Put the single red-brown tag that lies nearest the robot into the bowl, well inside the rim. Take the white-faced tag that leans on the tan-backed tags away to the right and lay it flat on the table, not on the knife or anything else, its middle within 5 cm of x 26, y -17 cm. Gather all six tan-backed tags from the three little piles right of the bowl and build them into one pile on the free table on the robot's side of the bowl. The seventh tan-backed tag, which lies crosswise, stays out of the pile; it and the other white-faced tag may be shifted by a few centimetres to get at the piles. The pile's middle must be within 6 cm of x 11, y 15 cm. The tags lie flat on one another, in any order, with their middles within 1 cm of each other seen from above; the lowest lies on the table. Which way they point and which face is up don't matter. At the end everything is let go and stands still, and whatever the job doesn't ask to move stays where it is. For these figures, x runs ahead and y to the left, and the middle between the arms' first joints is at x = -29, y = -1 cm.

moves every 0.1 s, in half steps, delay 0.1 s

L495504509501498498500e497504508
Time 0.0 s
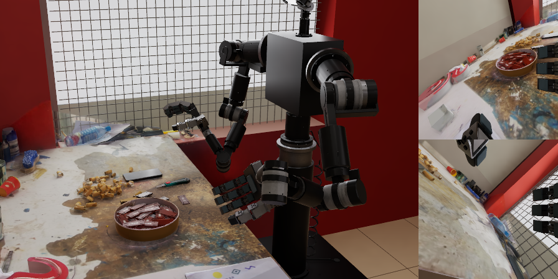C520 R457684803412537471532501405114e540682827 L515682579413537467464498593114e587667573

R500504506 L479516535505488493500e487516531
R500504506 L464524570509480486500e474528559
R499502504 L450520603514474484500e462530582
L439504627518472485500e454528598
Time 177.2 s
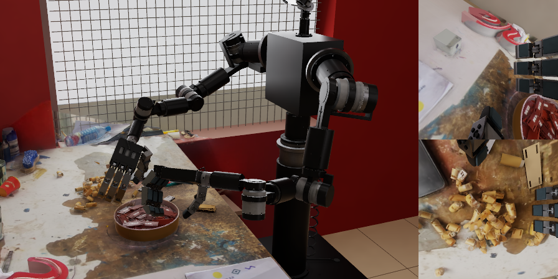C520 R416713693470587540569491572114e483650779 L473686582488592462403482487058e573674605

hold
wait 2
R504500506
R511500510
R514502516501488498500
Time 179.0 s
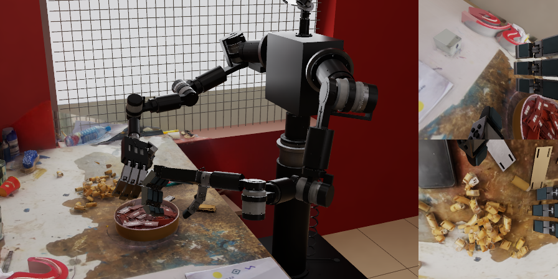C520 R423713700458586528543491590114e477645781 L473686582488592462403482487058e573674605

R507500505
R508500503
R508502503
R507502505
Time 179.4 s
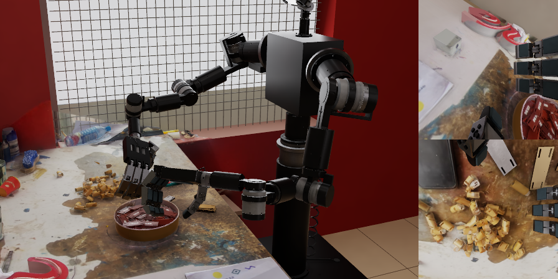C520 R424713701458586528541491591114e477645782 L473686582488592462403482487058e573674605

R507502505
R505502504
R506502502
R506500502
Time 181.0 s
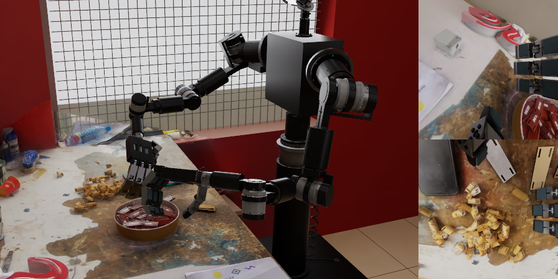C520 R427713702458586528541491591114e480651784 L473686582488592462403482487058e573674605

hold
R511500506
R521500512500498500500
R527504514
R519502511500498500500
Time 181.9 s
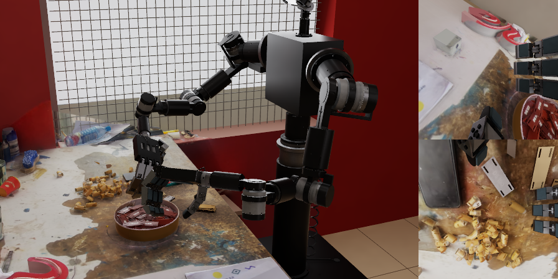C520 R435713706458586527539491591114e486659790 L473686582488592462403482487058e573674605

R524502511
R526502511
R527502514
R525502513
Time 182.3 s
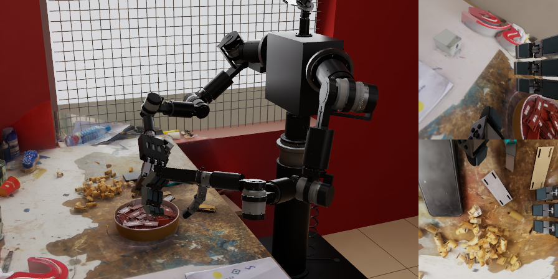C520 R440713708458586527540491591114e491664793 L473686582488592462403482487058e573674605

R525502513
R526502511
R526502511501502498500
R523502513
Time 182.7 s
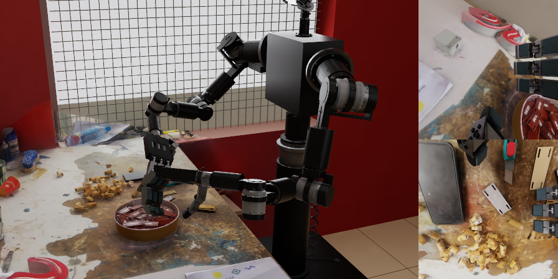C520 R445713711458587527540491591114e495668796 L473686582488592462403482487058e573674605

R525502513
R528502512
R528502512
R524502511500502500500
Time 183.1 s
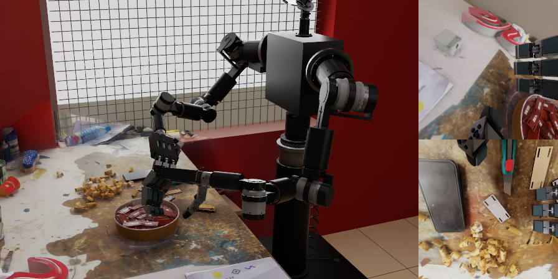C520 R451713713458587527540491591114e499671800 L473686582488592462403482487058e573674605

R523502513
R525502513
R528500512
R526500511
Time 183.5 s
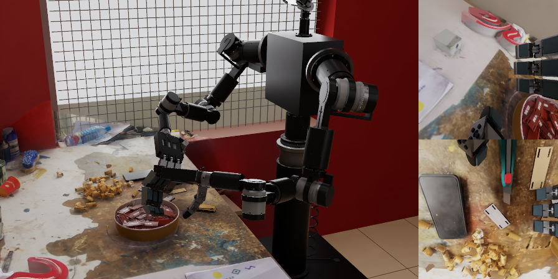C520 R456713715459587528541491591114e503674803 L473686582488592462403482487058e573674605

R524502511500502500500
R526502511
R528502512
R526502511
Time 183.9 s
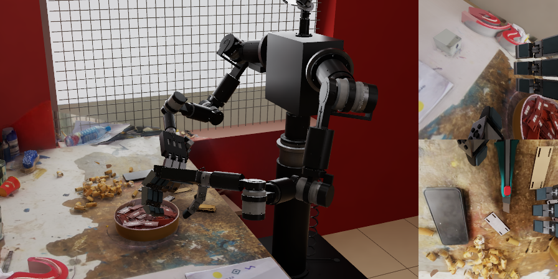C520 R461713718458587528542491590114e507676806 L473686582488592462403482487058e573674605

R524500511
R526500511
R526502511500502500500
R524502511
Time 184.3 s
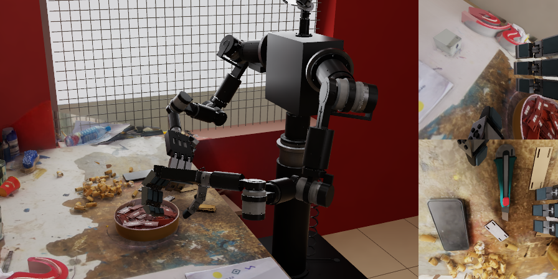C520 R466713720459587528542491590114e512678809 L473686582488592462403482487058e573674605

R524500511
R526502511
R528502512
R526500511500502500500
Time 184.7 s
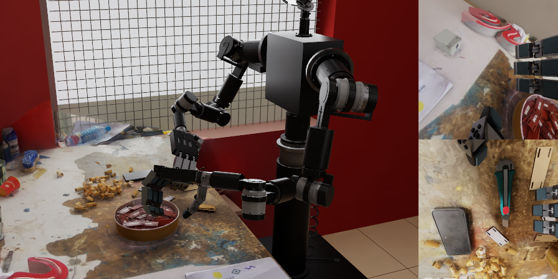C520 R471713722459587528543491590114e516679812 L473686582488592462403482487058e573674605

R514500507
R511502506
R517500506
R519500507
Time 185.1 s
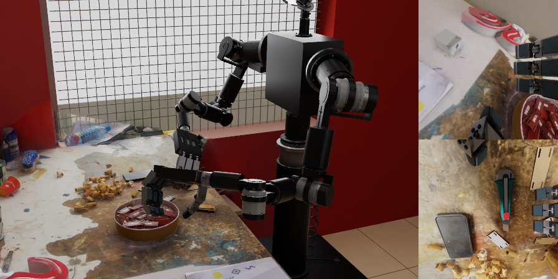C520 R474713724459586529544491590114e519680814 L473686582488592462403482487058e573674605

R516502508
R514502507
R515502505
R511500504
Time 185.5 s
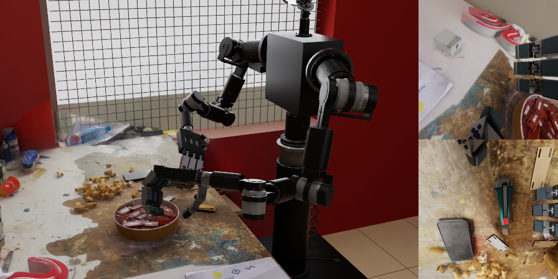C520 R477713725458586528544492590114e521680816 L473686582488592462403482487058e573674605

R509500505501502498500
R511500506
R509500503
R508502503
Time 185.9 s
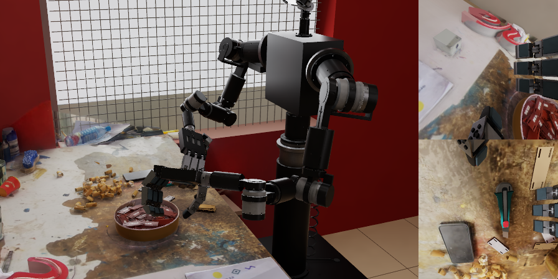C520 R479713726459587529544491589114e523681817 L473686582488592462403482487058e573674605

R508502503
R509500503
R507500505
R507500505
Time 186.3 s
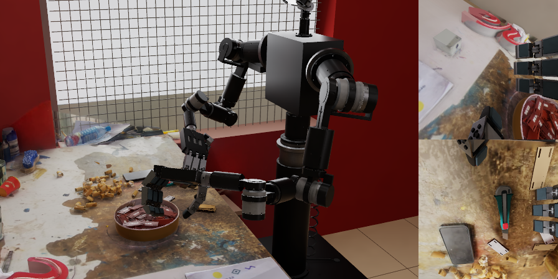C520 R480713726459587529544491589114e524681818 L473686582488592462403482487058e573674605

R506500502
R506500502
R506500502
R504500501
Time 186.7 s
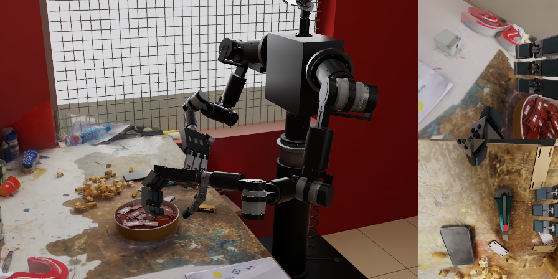C520 R481713727459587529544491589114e525681818 L473686582488592462403482487058e573674605

R504502501
R506502502
R508500503
R507500505
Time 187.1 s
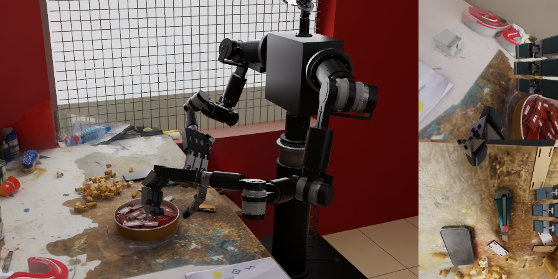C520 R482713727459587529544491589114e525681819 L473686582488592462403482487058e573674605

R505500504
R504500501
hold
hold
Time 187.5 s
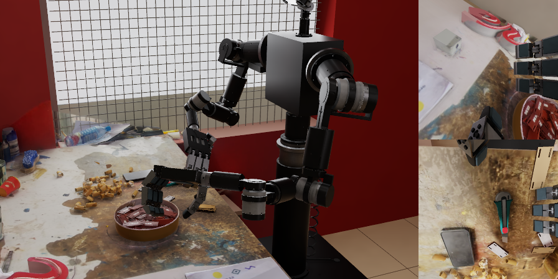C520 R483713728459587529544491589114e527681820 L473686582488592462403482487058e573674605

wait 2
R511502506
R520500509
R514500507
R512502507
R516502508
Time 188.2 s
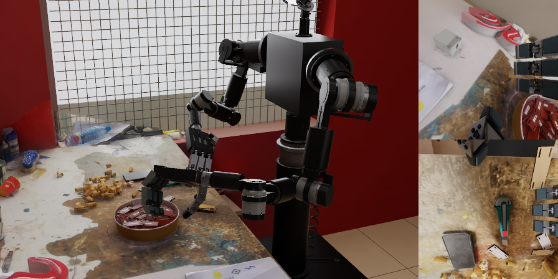C520 R486713729459587529544491589114e529681821 L473686582488592462403482487058e573674605

R519500507500498500500
R509500503
hold
hold
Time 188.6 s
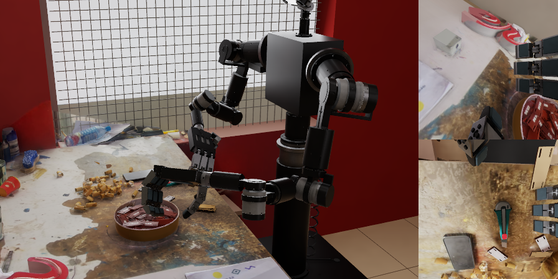C520 R488713730459586529544491589114e530681822 L473686582488592462403482487058e573674605

hold
R494498498
R489498496
R489498496
R494472498
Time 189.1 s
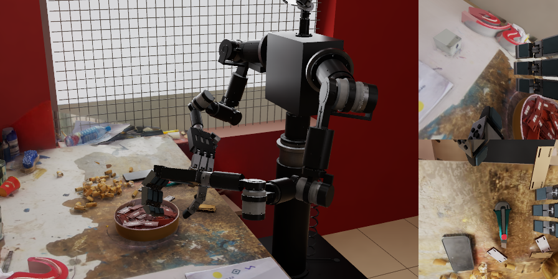C520 R488713729460587529543490590114e529681821 L473686582488592462403482487058e573674605

R496446499
R496462499
R496490499
hold
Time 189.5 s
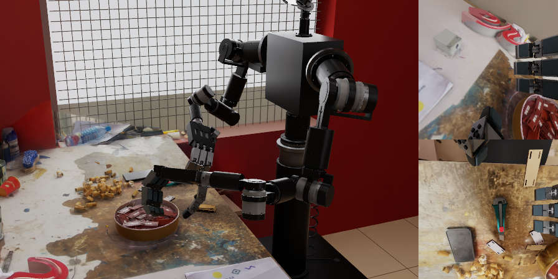C520 R487706729460587529543491590114e526681819 L473686582488592462403482487058e573674605

hold
hold
R498474499500500500460
R500450500500500500460
R496464499499500502481
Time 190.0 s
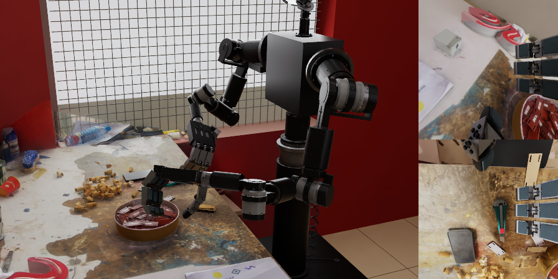C520 R487702730460587529543490589075e525681819 L473686582488592462403482487058e573674605

R498490499499500502473
R500500500500500500505
hold
hold
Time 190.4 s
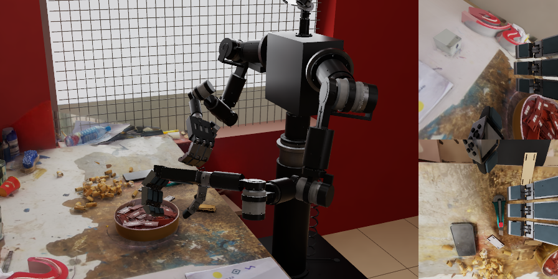C520 R487700729460587529544490590048e524681817 L473686582488592462403482487058e573674605

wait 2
R504504495500496500500e497500497
R514518486503484499500e489498490
R526532475503468497500e477496481
R539540468499456496500e469494474
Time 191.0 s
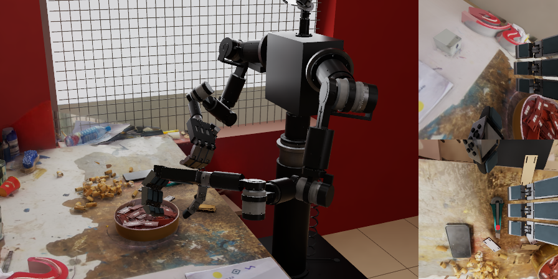C520 R490705727457587526532488594048e521680815 L473686582488592462403482487058e573674605

R548540462496448494500e464492470
R552536462492444493500e458490463
R552526462488444491500e454486462
R549516465484448490500e455484465
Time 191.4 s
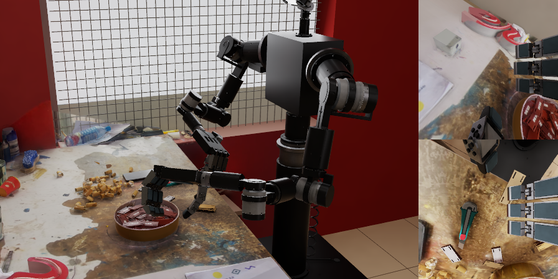C520 R500713719454589502492493599048e513678808 L473686582488592462403482487058e573674605

R539506469481456489500e460484469
R530498477481466489500e467484473
R521492482484476492500e475488480
R512492490489486494500e485492488
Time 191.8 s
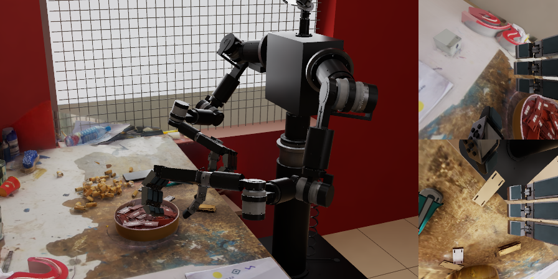C520 R507713714463590479466508594048e506675803 L473686582488592462403482487058e573674605

R505496498497494497500e493496495
hold
hold
hold
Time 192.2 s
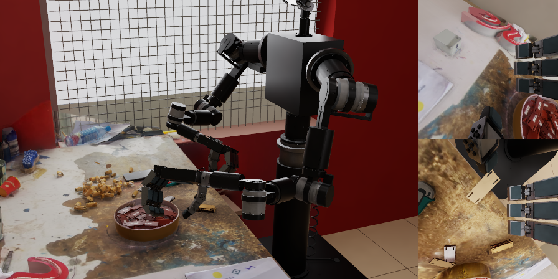C520 R508713713465591476464510593048e505675802 L473686582488592462403482487058e573674605

hold
R498518499e503500499
R493554502e503500497
R496560505e503500497
R501530504e503500499
R500506500
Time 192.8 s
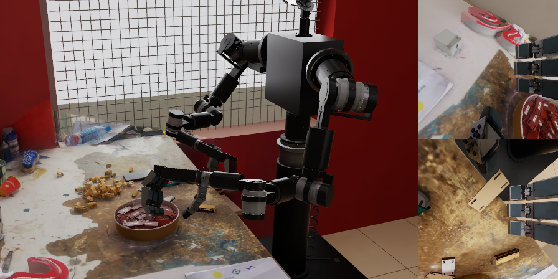C520 R507722714465591477463510593048e505675801 L473686582488592462403482487058e573674605

hold
hold
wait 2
R501498498500500500476
R499496496500500500476
